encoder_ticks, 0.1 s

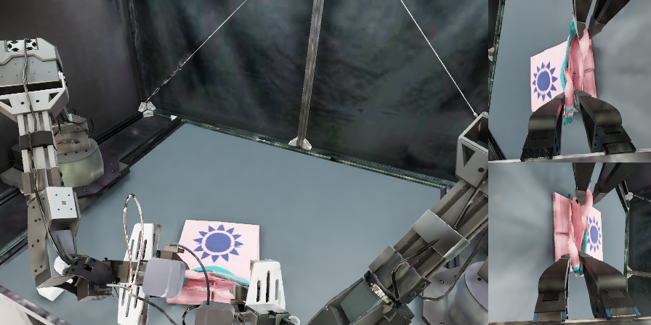R joints 46 22 30 -76 57 67, -161 -68 67, 41 72 -56, 61 24 75, 10. L joints -42 36 -4 53 80 -69, -167 32 77, 67 -40 -62, -74 -29 -61, 12. Camera -472 -222 588, 74 34 -57, 43 -90 2
2576,2302,2386,1182,2694,2806,10,1568,2461,2002,2651,2960,1263,12

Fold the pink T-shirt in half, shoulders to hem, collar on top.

2575,2302,2381,1174,2697,2812,0,1565,2458,1999,2658,2963,1262,0
